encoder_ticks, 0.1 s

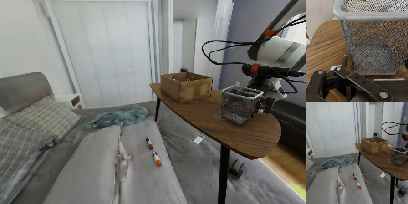R joints -1 15 -26 -129 48 85 24, 392 23 25, -23 88 -41, 97 25 0, 89. Camera 119 443 262, 87 -27 -42, -31 -95 -4
2041,2215,1758,580,2597,3014,2325,89

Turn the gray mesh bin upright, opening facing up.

2028,2231,1746,610,2585,2991,2321,89
